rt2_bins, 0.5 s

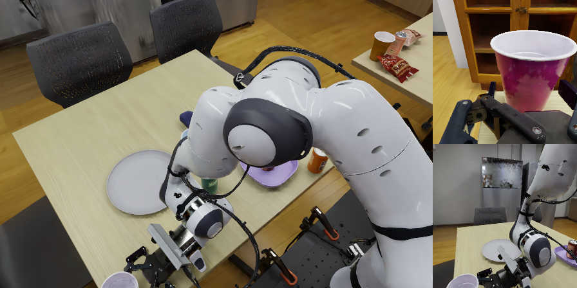R 383 422 59, 0 97 -23, 100 0 1, 87. Camera 79 390 907, 48 -42 -77, -66 -75 0

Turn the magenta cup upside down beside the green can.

0 128 135 126 128 128 128 0
